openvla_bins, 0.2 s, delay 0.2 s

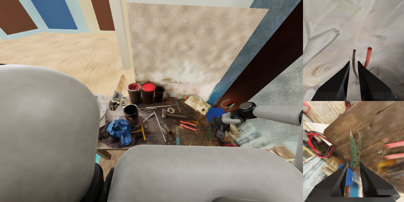R 422 198 621, -3 69 73, -86 -39 34, 31. L -423 137 589, -4 65 76, -99 10 -13, 20. Base. Camera 614, 3 -69 -73

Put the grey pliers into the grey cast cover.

128 128 128 128 128 128 90 132 108 106 127 128 126 60 128 128 128
